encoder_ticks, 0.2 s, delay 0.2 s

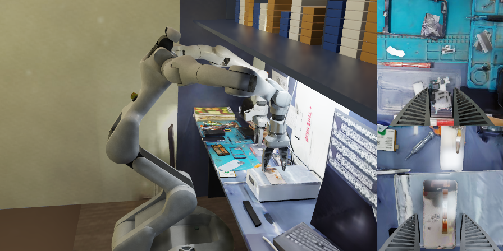R joints 53 -65 -119 -121 21 -53 59, 447 -270 124, 1 0 -100, 100 -2 1, 80. L joints -42 34 125 -61 28 -54 -37, 542 251 29, -1 0 -100, -4 100 0, 43. Base. Camera -119 -1677 867, 12 93 -34, 99 -12 0
2648,1308,692,666,2284,1443,2718,80,1574,2436,3472,1351,2364,1439,1630,43,0,0,2048

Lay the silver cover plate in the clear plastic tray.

2648,1308,692,666,2284,1443,2718,81,1579,2434,3472,1355,2370,1439,1636,40,0,0,2048
